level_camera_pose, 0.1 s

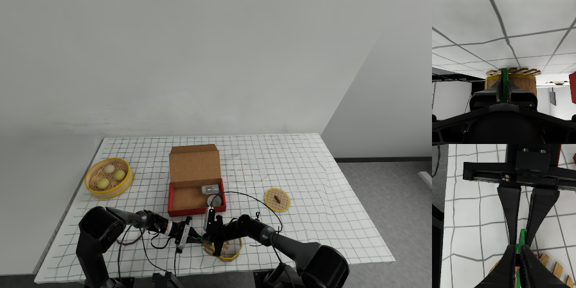R -26 817 246, -67 74 5, 8 1 100, 4. L -56 872 255, 85 50 -18, 21 -1 98, 9. Camera 910, 1 73 68, 100 -2 0
R493704312433574505508501600004 L486718314585550482521499598009

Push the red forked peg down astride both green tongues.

R493708312433574506509500600003 L486718314585550483521499598000
